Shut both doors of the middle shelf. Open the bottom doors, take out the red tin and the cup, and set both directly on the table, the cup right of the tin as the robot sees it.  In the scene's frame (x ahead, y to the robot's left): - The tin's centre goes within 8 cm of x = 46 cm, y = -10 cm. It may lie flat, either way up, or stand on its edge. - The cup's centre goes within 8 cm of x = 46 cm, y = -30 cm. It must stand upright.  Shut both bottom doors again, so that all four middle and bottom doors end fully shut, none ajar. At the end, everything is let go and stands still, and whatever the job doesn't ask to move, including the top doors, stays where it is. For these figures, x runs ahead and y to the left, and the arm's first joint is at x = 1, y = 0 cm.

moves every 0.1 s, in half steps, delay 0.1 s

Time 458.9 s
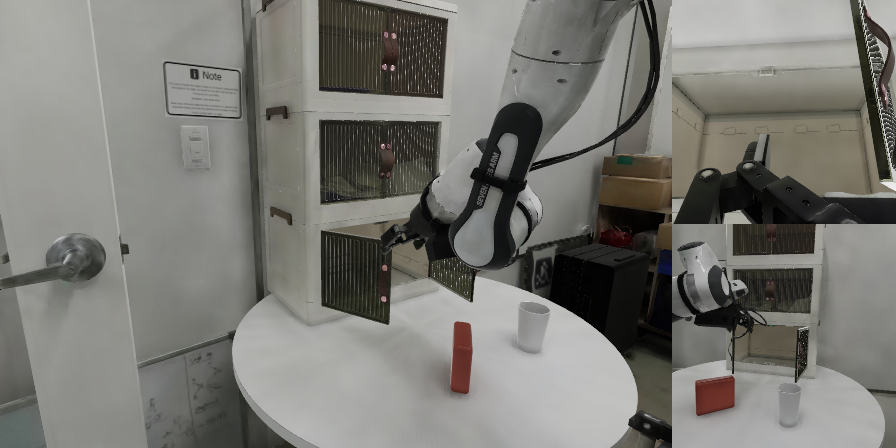C514 R538569464467566567410500456087e581456354

R521492599509510508500e517538553
R512496603509508508500e517544556
R499498609507508507500
R492496614506506505500
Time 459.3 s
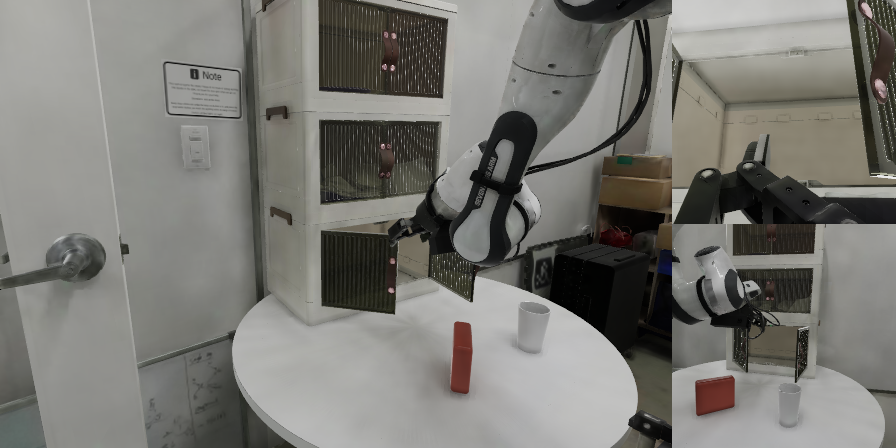C514 R543568476469563571408500460087e583460359

R480494614504504504500
R466494612504502504500
R458494613
R453494609
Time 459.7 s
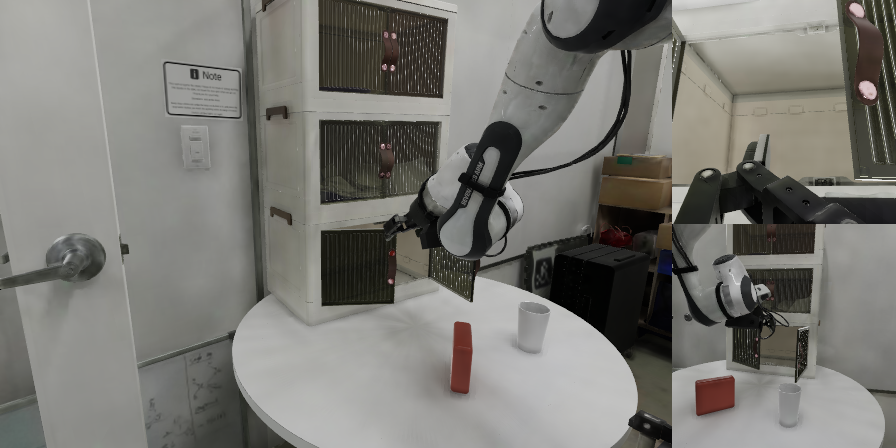C514 R541568490471562573407501462087e585466366

R486494563502502504500
R522494520500506506500
R554494482499508504500
R552490469499508504500
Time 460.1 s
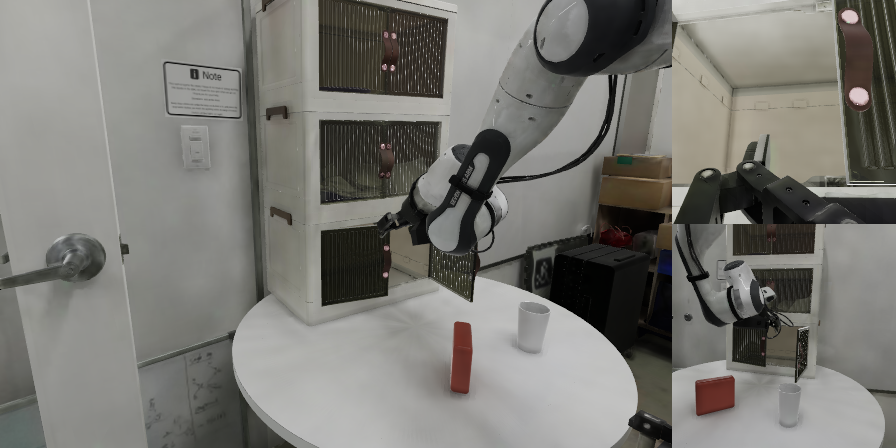C514 R540569498472562573407501463087e586471370

R563484451497508503500
R568478437497510503500
R574474427496510504500
R562472432496510504500e519438458
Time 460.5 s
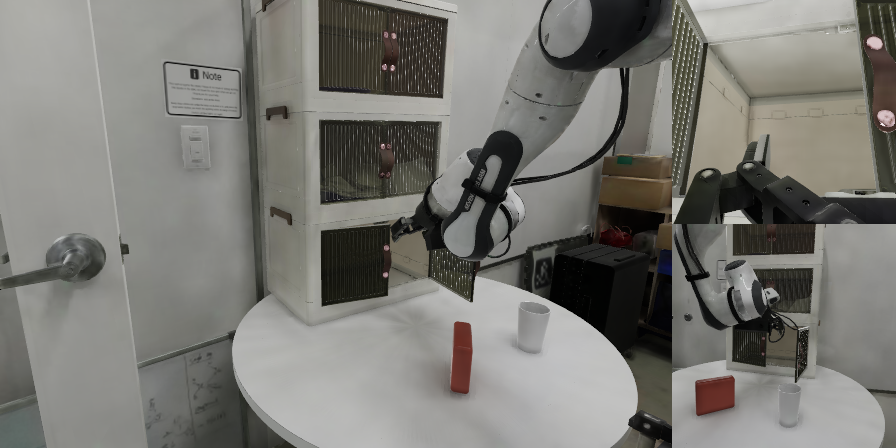C514 R549571494474563573406501466087e587469369

R564472429496510504500
R568472427497510503500
R580472424499510501500
R570474434499508501500
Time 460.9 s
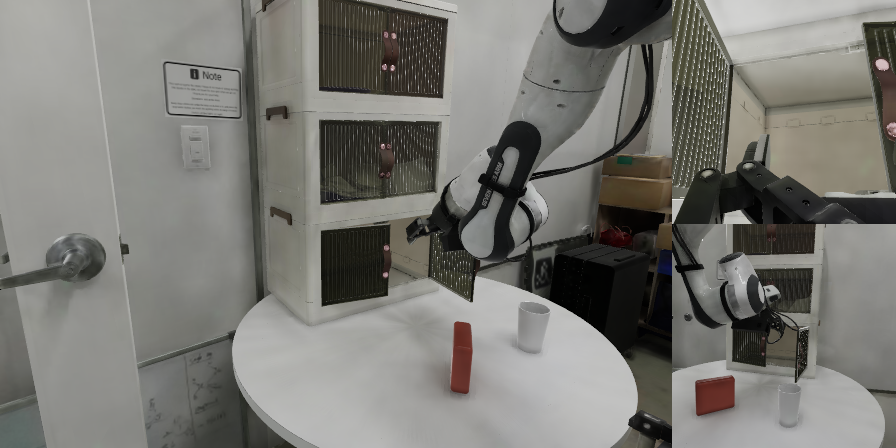C514 R558571486477565573404499470087e589463365

R575474444500510500500
R581472452500510500500
R593472457500512500500
R573474466500510500500
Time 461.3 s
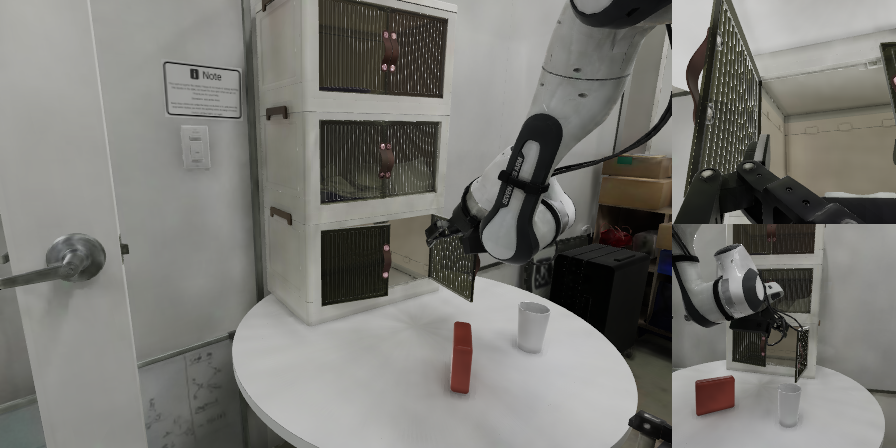C514 R569571480481566573403499475087e592459362

R572474489503510500500
R573474512504512501500
R582474528507514501500
R565476526507510501500
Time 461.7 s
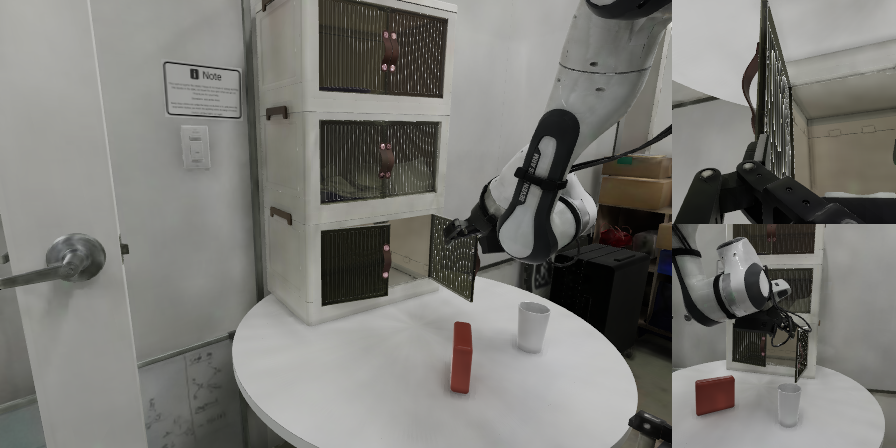C514 R580570479485567573402499481087e595457362

R535476551511506502500e524512519
R501478574513502504500e514528532
R482482586516500503500
R454490563511494502500
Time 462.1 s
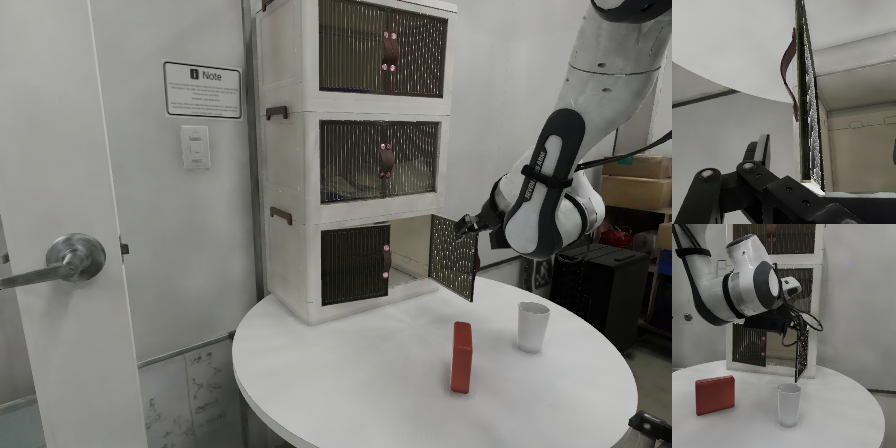C514 R586568484488564576401499484087e598458363

R431496535507490501500
R427498512504490501500
R419492500504488501500
R415488493504488501500
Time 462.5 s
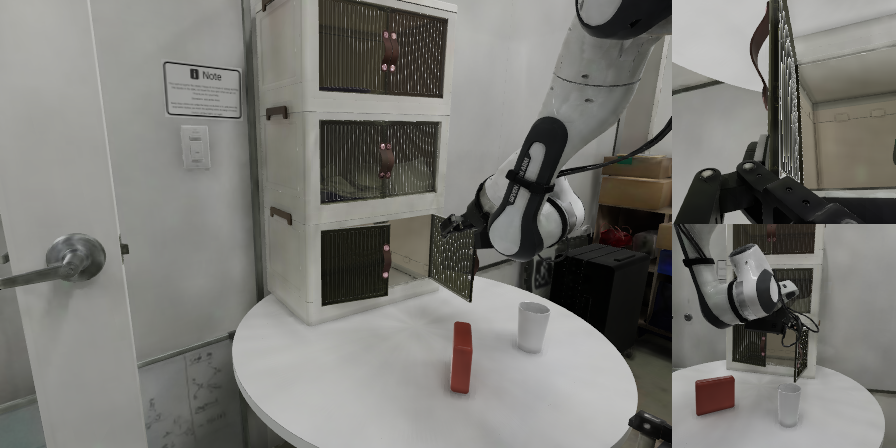C514 R578569488484563576402499480087e596461366

R409488491503486500500
R402488495506486500500
R401486502506486500500
R401488508506488500500
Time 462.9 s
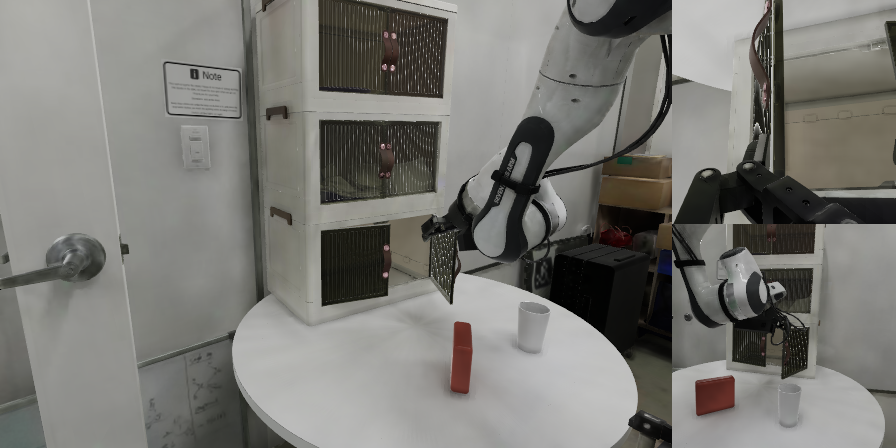C514 R564569486478562575404498473087e592462365

R402490522504488501500
R404494535503488500500e488526519
R409496544503488500500
R418506558503482500500
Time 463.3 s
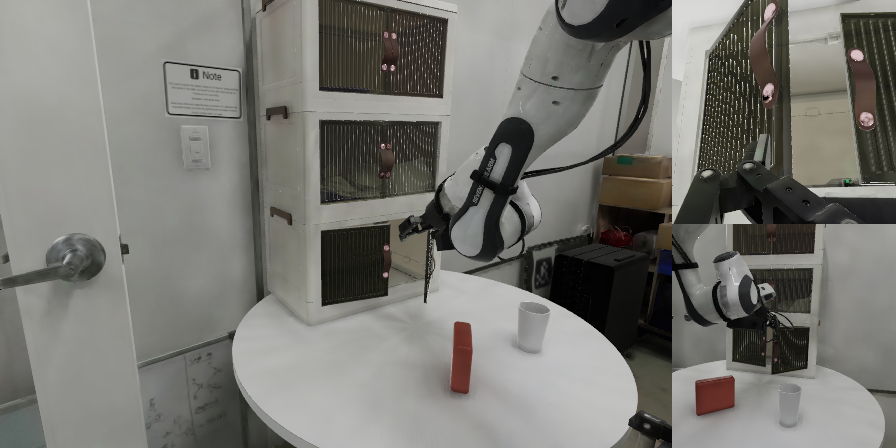C514 R549568486472562573406498466087e589464366

R429514570504478501500
R447516571504478501500
R463512577506484500500
R470504575506490500500
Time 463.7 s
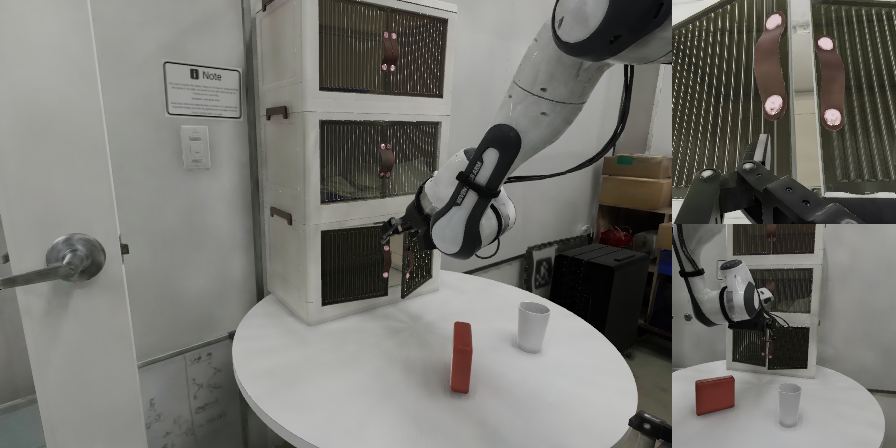C514 R538571492465563570410498457087e591470371

R467496570506492500500
R465490557504492501500
R469488550504494501500
R477488544504494501500
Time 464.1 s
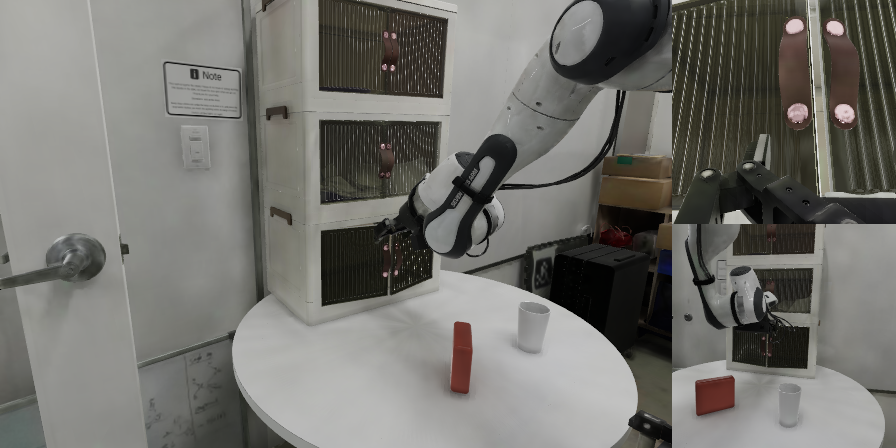C514 R535573499463563569411499454087e594476376

R485488538504496501500
R486490533504496501500
R487490532504496501500
R486490530503494500500
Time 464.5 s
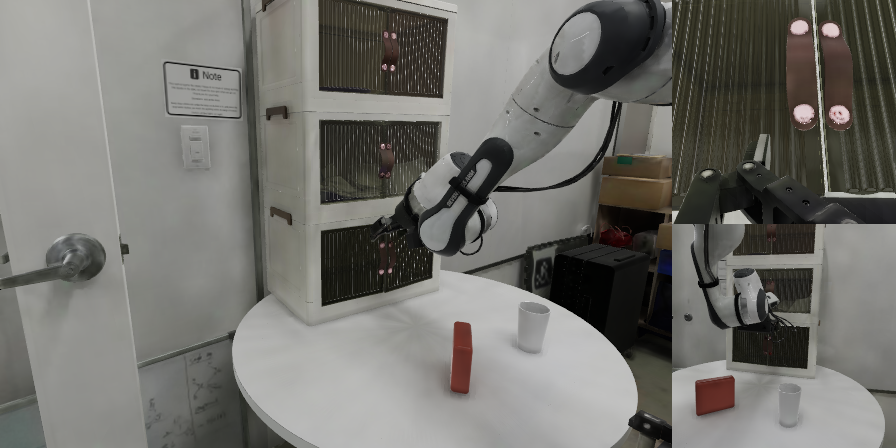C514 R533573503462562569412498453087e596479378

R487488526
R491488522503494500500
R494486519504496501500
R494486516504492501500
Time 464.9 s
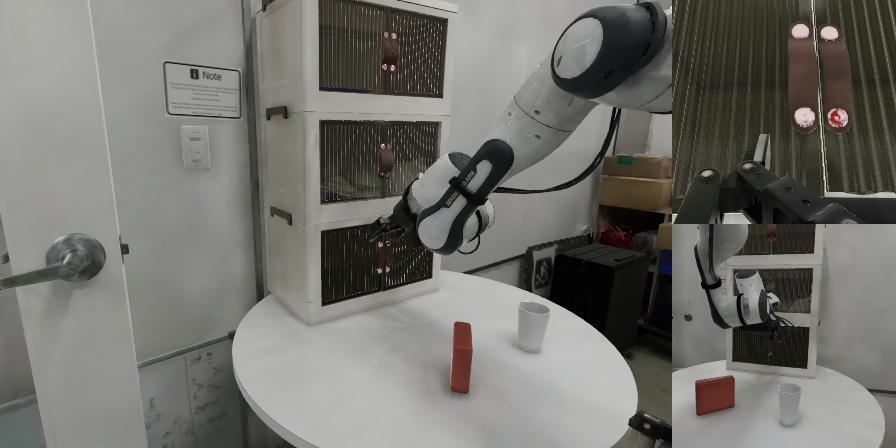C514 R532573504461562568413499452087e597481379

R496486513504486501500
R496486513504488501500
R501486514504492501500
R501486514504496501500
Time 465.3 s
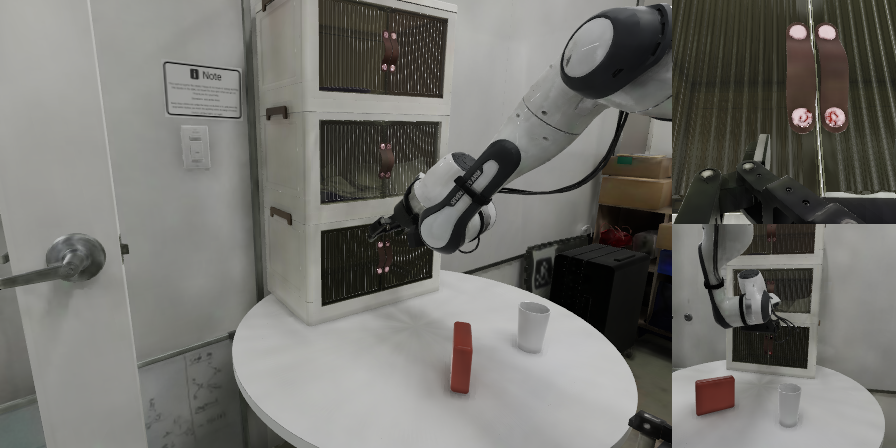C514 R532573504458562566415499448087e601482380

R493486510
R490486508
R492486509
R495486509
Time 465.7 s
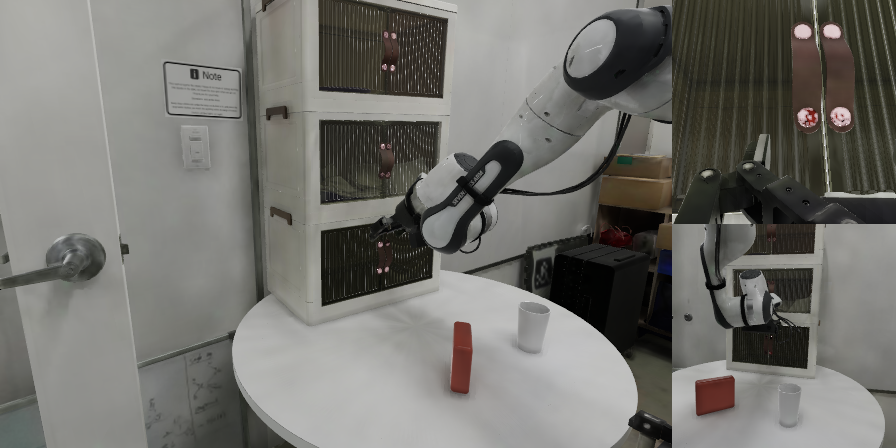C514 R532573504458562566415498448087e602483381

R495486509
R495486509
R495486509
R495486509
R495486509
R495486509
R495488509
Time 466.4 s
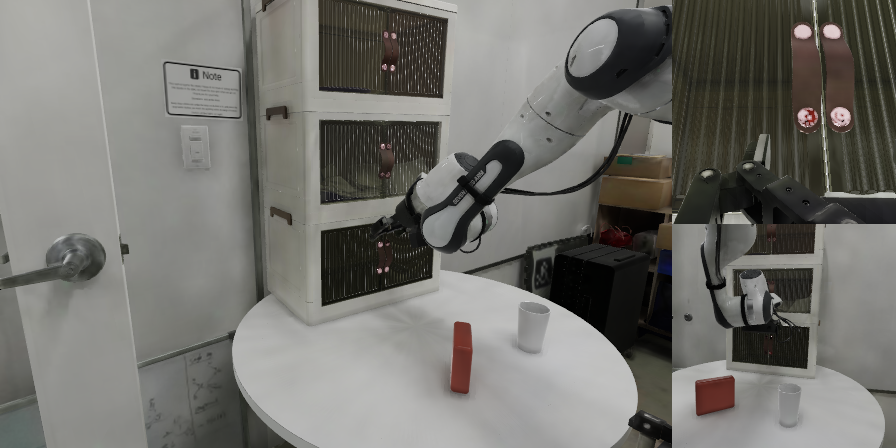C514 R532573504458562566415498447087e603483381

R495488509
R493488510
R493488510
R509482484
R525476460501502499500
R531474450
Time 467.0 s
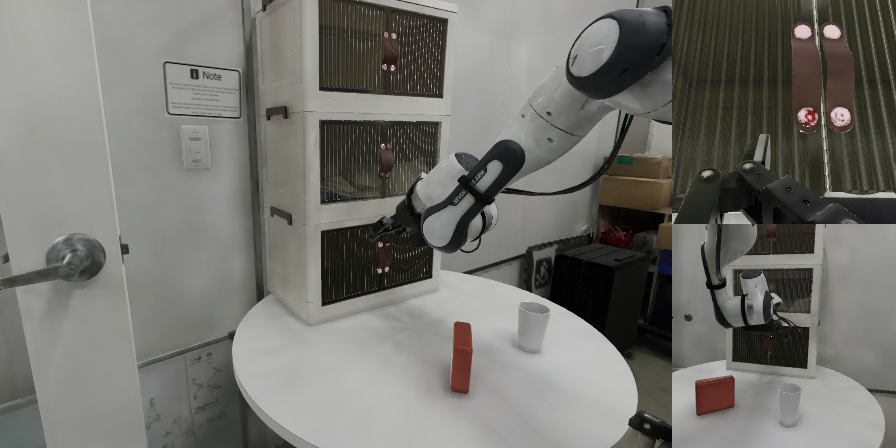C514 R532572504457562566415499447087e603482380

R546474425
R556480411496506496500
R560484403493508496500
R554490419491510498500
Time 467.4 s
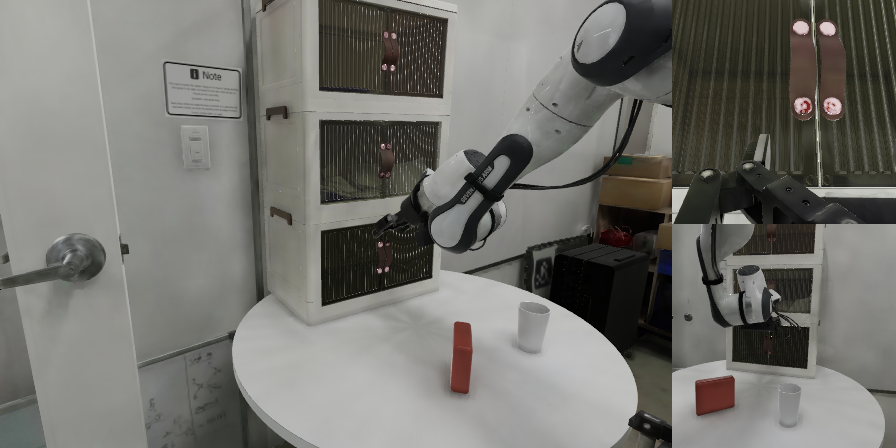C514 R535569500456560567417501445087e603478378

R551488425490512499500
R549488434490512502500
R546490437490512502500
R545490441490512502500
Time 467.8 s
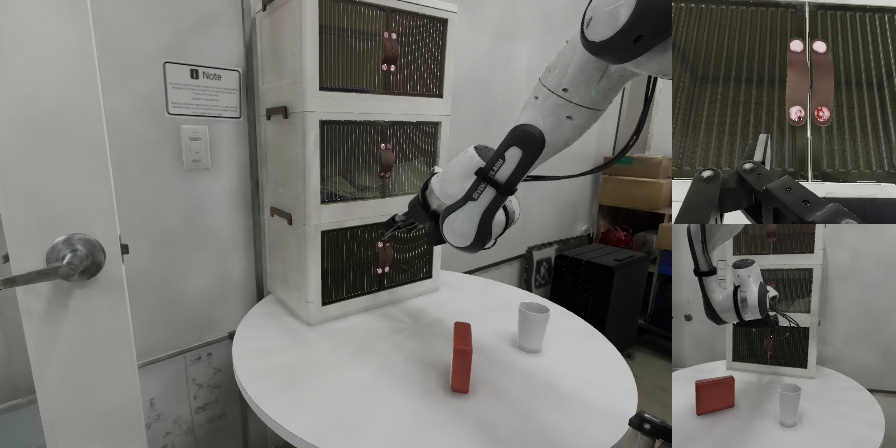C514 R538568493457561566417502445087e603471374

R544492445492512503500
R543492450492512503500
R542492454493512502500
R542492454493514502500
